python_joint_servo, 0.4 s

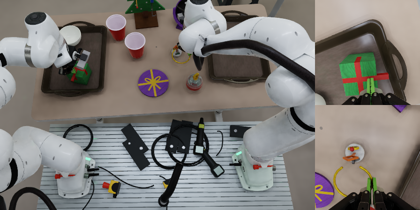R joints 13 -1 17 -129 -1 131 19, 460 -154 73, 1 -1 -100, 23 -97 1, 6. L joints -24 -29 20 -153 9 124 97, 376 384 104, 0 0 -100, -96 29 0, 0. Camera -223 25 1105, 38 -1 -93, -6 -100 -1
right.servo_j([0.227, -0.023, 0.296, -2.245, -0.022, 2.293, 0.329])
right.gripper.move(0.006)
left.servo_j([-0.422, -0.506, 0.355, -2.666, 0.152, 2.163, 1.695])
left.gripper.move(0.000)

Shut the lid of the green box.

right.gripper.move(0.000)
left.servo_j([-0.482, -0.389, 0.619, -2.528, -0.106, 2.063, 2.035])
left.gripper.move(0.040)
